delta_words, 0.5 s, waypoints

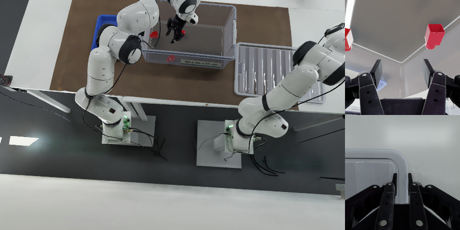R 1017 1160 721, 3 97 26, 100 0 -10, 21. L -4 1055 779, -42 88 -23, 50 1 -87, 62. Camera 1180, 1 97 26, 100 -1 0

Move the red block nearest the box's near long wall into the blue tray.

R right 0 tipaway 0 close 20 L right 13 down 54 near 65 tipaway 0 open 1
